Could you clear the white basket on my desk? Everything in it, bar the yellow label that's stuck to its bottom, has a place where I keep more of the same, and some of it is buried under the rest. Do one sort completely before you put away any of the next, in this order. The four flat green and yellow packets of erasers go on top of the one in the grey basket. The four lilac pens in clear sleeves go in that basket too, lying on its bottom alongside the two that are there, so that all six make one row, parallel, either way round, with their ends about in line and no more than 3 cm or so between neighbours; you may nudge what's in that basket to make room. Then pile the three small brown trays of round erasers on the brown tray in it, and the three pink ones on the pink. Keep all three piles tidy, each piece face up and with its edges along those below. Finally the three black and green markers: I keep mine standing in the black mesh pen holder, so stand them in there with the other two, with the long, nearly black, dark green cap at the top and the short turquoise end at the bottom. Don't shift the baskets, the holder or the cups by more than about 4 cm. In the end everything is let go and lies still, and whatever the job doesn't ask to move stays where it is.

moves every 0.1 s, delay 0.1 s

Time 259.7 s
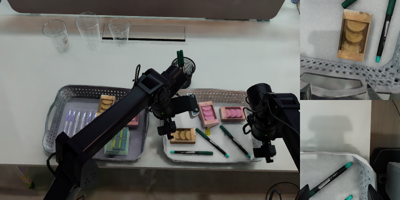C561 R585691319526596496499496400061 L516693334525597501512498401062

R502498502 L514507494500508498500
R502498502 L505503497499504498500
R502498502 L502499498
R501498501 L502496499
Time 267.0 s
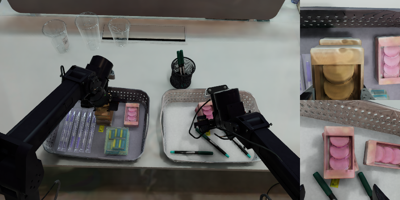C561 R552690341501586552598489517071 L460696353505597524600497491051

R498499502 L498502504
L498501503501499502514
L497501502501499502511
L497501502501499502507
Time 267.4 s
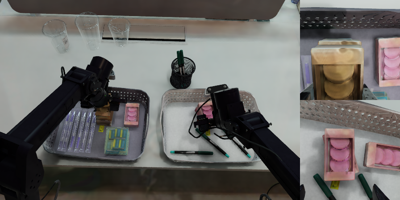C561 R552690342500585552598489517071 L460696353505597525600497490058

L497502502
L498502501
L498502500
L499501500
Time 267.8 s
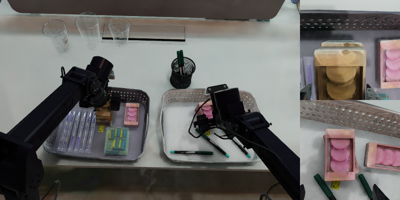C561 R552690342500585553598490517071 L460696353504596526600499491061

hold
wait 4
R500509507498501501500 L500487500
R499517514496501501500 L500475500
R499528516495502501500 L491473488504500500500
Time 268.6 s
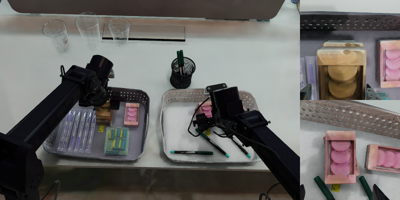C561 R552692344500586551598490517071 L460693354503596527600499491061

R499532515495503501500 L482478475508501500500
R499527508497502501500 L472481464520501500500
R500520503 L466484460530501500500
R500512501 L465485461538500499500
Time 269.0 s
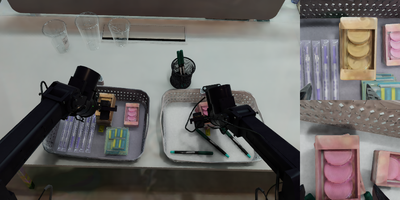C561 R551702348500589546598491515071 L452687341503592540600500491061

R500510499 L467484466542499498500
R500505499 L467484467543497496500
R500503498 L467482465543496494500
R500503498499501500494 L466482463538496493500
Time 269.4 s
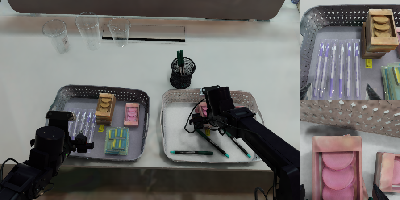C561 R551705349500588547598492515071 L438683323504561579600500495061

R501503498499501500494 L467483461532497493500
R501502498499501500487 L476488468521499496500
R501501498499501500487 L485496474510502498500
R501501498499501500487 L494501486503503500500
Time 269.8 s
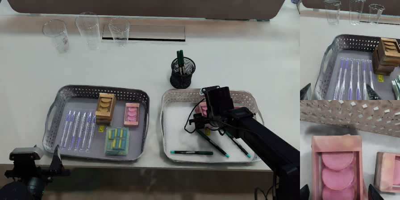C561 R551705349500588547599492515059 L425677309501526597600493501061

R501501498499500499487 L502504495500504501500
R500486499500500499487 L504503500499503501500
R500470499500500500487 L503500501
R494462500501500500487 L502500501
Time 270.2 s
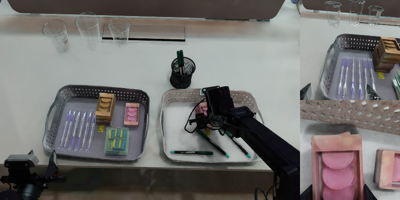C561 R551703348501589545599492515051 L424678307503525597600493499061

R488462501501500500494
R490479498500500500494
R497491498500500499494 L502499500
R501497500500501499504
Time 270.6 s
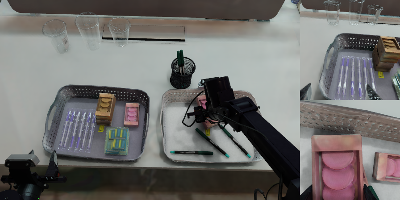C561 R548693348500589546599492515050 L424678307503525597600494499061

R501497501
R500496502
R500497502
R500497502
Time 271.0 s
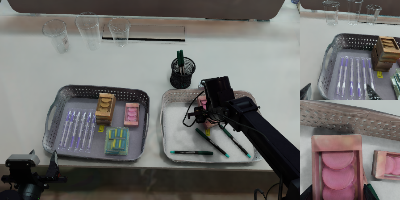C561 R548693348501589545599492515050 L425678307504525597600494498061

R500498501
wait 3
R489497495
R478495490500502500500
R460492481500505501500
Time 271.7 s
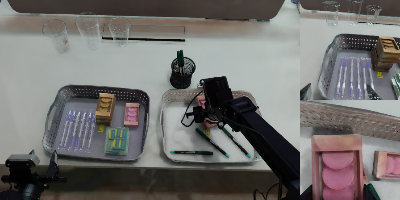C561 R546692347501589546599491514050 L425678307504525597600494498061

R451490475500509501500
R444489471499511501500
R443490470499514500500
R447493470499514499500
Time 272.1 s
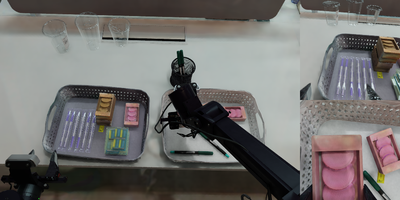C561 R525687338503588547600493506050 L424678307504525597600494498061

R452494471499513499500
R467495479499510499500
R478498485499507498500
R493500493500504498500
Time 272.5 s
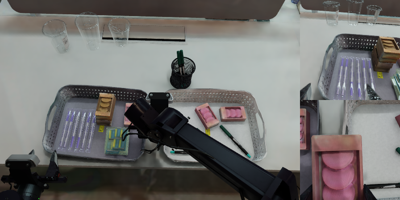C561 R505683328508589545600494495050 L424678307503525597600494498061

R501502498500502497500
R504502500
R505502500
R504502500
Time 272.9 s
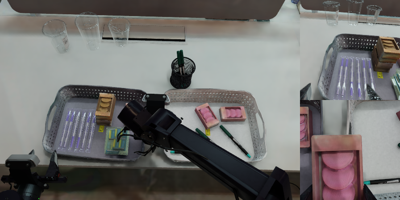C561 R504683327509589545600493493050 L424678307503525597600494498061

R504502500
R503502500
R502502500
R501502500
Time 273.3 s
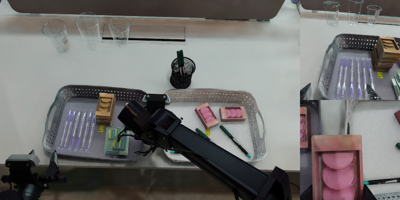C561 R504683327511588545599492493050 L424678307503525597600494498061

hold
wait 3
R491500508
R482500517500500501500
R468500530500498503500
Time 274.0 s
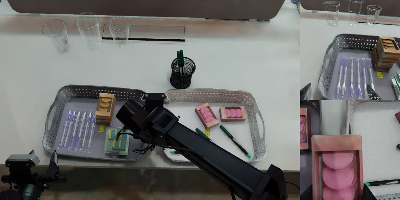C561 R502684329511589545599491492050 L424678307503525597600494498061

R459499538500497504500
R457511537499496504500
R462522532498495503500
R474534519498495502500
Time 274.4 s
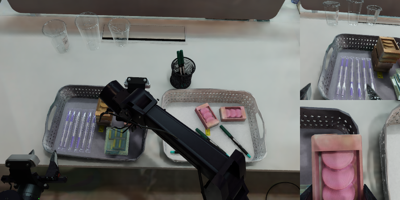C561 R488687344507588547600496494050 L424678307503525597600494498061

R485540509499496502500
R490531505500498503500
R492522504501498504500
R494512502501499503500
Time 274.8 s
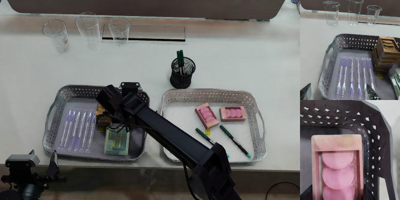C561 R484701347506589545600495496050 L424678307503525597600494498061

R494505502501499503500
R494498502501499503500
R496498501
R496497500500499502514
